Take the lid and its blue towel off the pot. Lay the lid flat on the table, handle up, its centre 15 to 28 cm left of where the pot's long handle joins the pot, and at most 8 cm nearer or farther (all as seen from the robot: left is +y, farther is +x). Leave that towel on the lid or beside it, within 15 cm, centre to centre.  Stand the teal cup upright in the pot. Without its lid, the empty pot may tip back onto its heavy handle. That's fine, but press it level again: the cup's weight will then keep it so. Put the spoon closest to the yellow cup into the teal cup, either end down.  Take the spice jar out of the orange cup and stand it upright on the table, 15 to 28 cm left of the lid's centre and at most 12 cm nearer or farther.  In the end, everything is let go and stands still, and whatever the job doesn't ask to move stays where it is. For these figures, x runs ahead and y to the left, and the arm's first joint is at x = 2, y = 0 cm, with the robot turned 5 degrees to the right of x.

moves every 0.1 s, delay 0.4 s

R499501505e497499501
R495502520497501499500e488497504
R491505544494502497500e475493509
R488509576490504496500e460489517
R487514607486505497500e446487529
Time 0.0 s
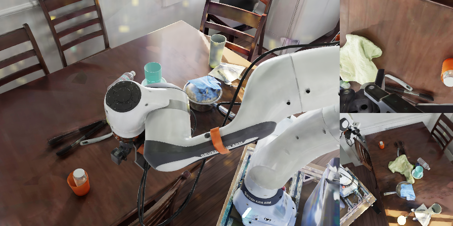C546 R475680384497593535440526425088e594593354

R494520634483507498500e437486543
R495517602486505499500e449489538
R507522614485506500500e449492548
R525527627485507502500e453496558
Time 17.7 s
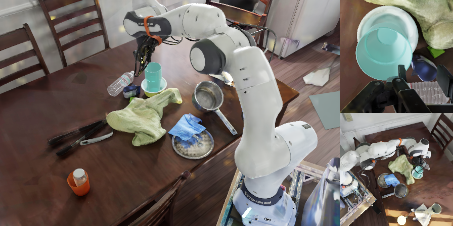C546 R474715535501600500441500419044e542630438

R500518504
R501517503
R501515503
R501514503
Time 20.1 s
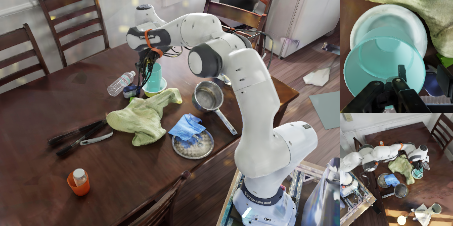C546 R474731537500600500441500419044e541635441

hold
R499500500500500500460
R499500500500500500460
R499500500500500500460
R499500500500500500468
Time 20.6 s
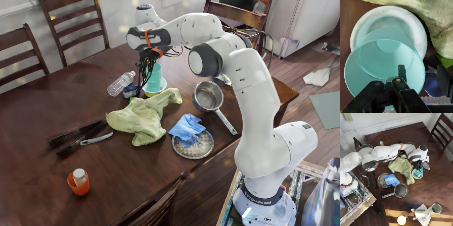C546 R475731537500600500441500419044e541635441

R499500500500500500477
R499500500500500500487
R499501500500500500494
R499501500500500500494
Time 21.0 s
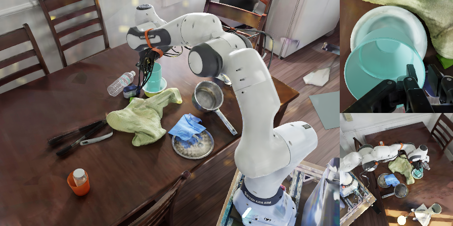C546 R475731537500600500441500419018e541635441

R499501500500500500494
hold
hold
hold
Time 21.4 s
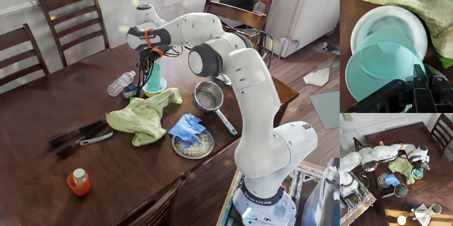C546 R475731537500600500441500419006e541635441

hold
R499481500
R499462500
R500438500
R501420498
R515415492
R528418487
R550433478
R568448471497501501494
R583465461496505501494
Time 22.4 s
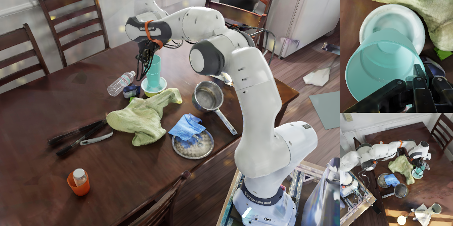C546 R475717538500600502441502419006e543630439

R589475454496508501494
R589487448498512501494
R588494445499516501494
R586500442500518501494
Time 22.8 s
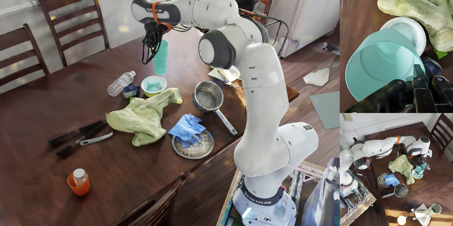C546 R487697536501600502441502419006e549618432

R585502442500520502494
R577501446501520502494
R569500451502520502494
R543498464502514502495
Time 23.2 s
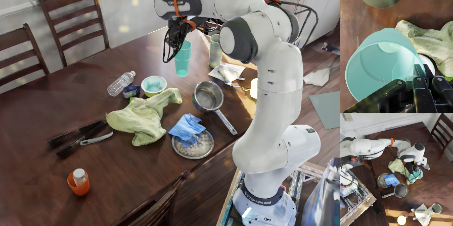C546 R513692527502600499432501426006e561603420

R521497477502509502495
R503496487502505503495
R496496495502504503495
R495496499502503503495
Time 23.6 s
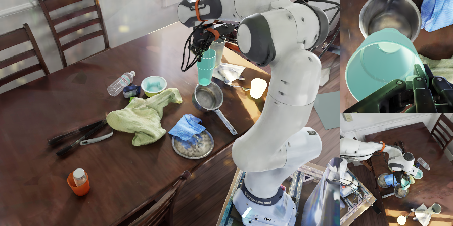C546 R537694514502600498421501439005e568594406

R495496500501503502495
R496496500
R497497500
R498498500
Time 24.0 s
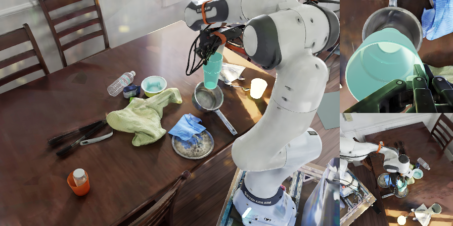C546 R541694510502600499419501442005e570591400

hold
hold
hold
hold
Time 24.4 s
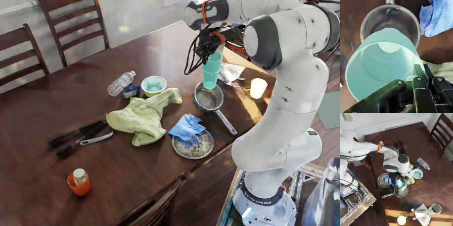C546 R540693510500600500417500444005e570591399

hold
R501515500
R501530500
R501537500
R500546501
R499550502
R499552503
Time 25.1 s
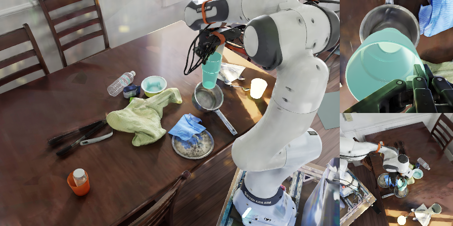C546 R540694509500600500417500444005e570591399

R499541504
R497540508
R494539513
R494532513
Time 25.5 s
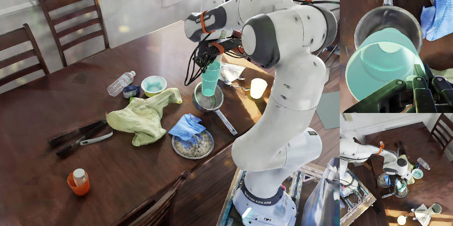C546 R540706508500600500417500444005e569592402

R491531517
R490527520
R489523523
R491517522
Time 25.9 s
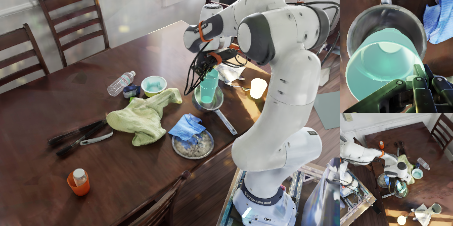C546 R540717509499600500417499445005e568595408

R492516521
R492516520
R492516520
R492515519
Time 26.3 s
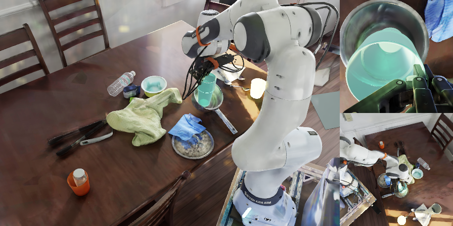C546 R538724511498600499416498445005e567597413

R493514518501498498495
R494514517501498497495
R494513516501498497495
R495512515501498497495
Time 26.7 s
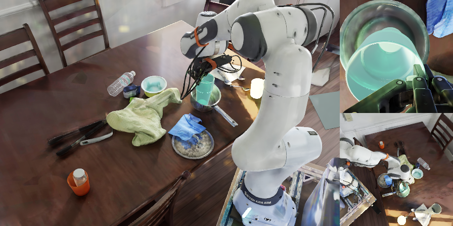C546 R536727514498600499416498445005e567599417

R496510513500498497495
R497508511
R498506510
R499505509
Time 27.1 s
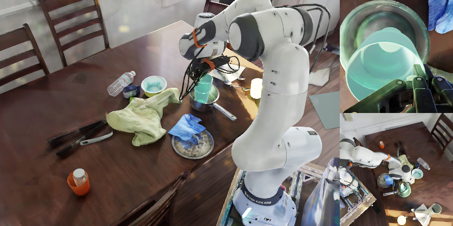C546 R535729516498600499416498445005e566601420

R499505508500499497495
R499505506
R500504504
R502503502
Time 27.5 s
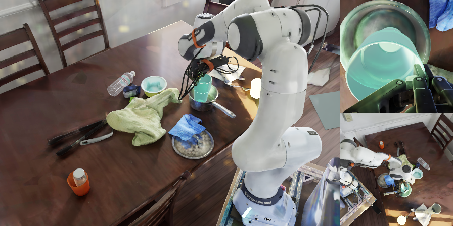C546 R534730518498600500417498445005e565602421

R504503500
R504503499
R504503499
R503503498
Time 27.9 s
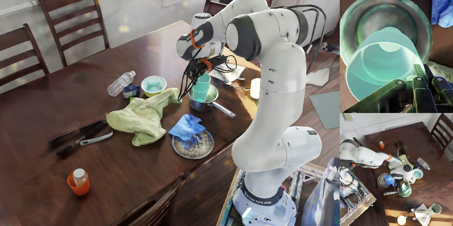C546 R533731519499600500417500444005e565603422

R503503498
R503503498
R503503498
R503503498500500500526
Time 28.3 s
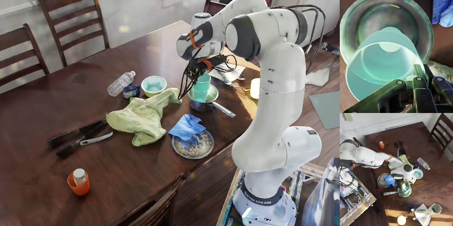C546 R533731520500600500417500444005e564603423

R502503498500500500526
R502503498500500500526
R499500498500499500517
R497495500501499501508
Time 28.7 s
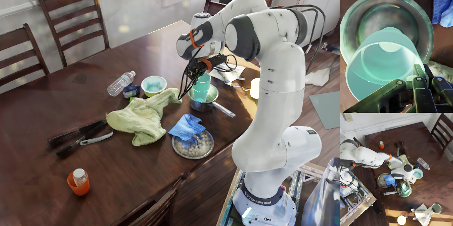C546 R533731520500600500417500444006e564604423

R496493500
R496493501
R496493500
R497494500
